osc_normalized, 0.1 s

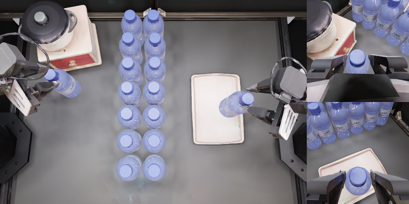R 110 -229 156, 30 65 -70, 91 -42 0, 42. L 174 259 149, 46 -54 -71, -76 -65 0, 42. Camera 6 -6 688, 18 1 -98, -1 -100 -1

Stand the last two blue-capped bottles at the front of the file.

[-0.003, 0.001, -0.001, 0.000, 0.000, 0.000, 1.00, -0.001, -0.002, 0.000, -0.006, 0.004, 0.007, 1.00]
